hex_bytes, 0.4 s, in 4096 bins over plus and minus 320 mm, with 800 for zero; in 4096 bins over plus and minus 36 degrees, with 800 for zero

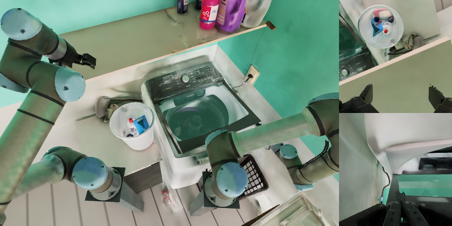R 564 1078 592, -38 14 91, -92 0 -39, 1. L -353 539 561, 2 88 47, -100 0 6, 88. Camera 603, 0 85 53, 100 1 0

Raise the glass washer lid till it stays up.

8CD7D17F97FE7A9813FFF800800800800800800000
